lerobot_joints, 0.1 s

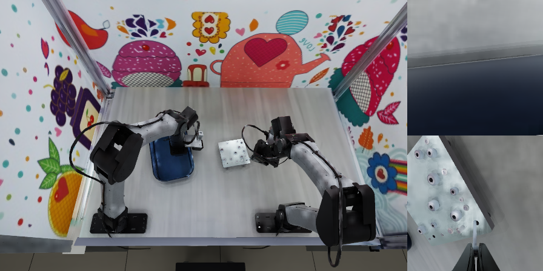R joints 7 75 43 -45 -23 32, 233 -204 84, 15 42 -90, -34 -83 -44, 6. L joints -35 115 76 -52 0 46, 288 95 16, -2 2 -100, -99 -14 2, 13. Camera -90 0 901, 46 -1 -89, 0 -100 1
{"right_j1.pos": 7.4, "right_j2.pos": 74.9, "right_j3.pos": 43.2, "right_j4.pos": -45.2, "right_j5.pos": -23.3, "right_j6.pos": 32.0, "right_grip.pos": 6, "left_j1.pos": -35.4, "left_j2.pos": 115.4, "left_j3.pos": 75.8, "left_j4.pos": -51.9, "left_j5.pos": -0.1, "left_j6.pos": 46.3, "left_grip.pos": 14}

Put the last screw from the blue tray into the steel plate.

{"right_j1.pos": 13.1, "right_j2.pos": 78.4, "right_j3.pos": 47.1, "right_j4.pos": -49.3, "right_j5.pos": -14.3, "right_j6.pos": 36.7, "right_grip.pos": 0, "left_j1.pos": -35.4, "left_j2.pos": 116.1, "left_j3.pos": 76.1, "left_j4.pos": -51.8, "left_j5.pos": -0.3, "left_j6.pos": 46.3, "left_grip.pos": 14}
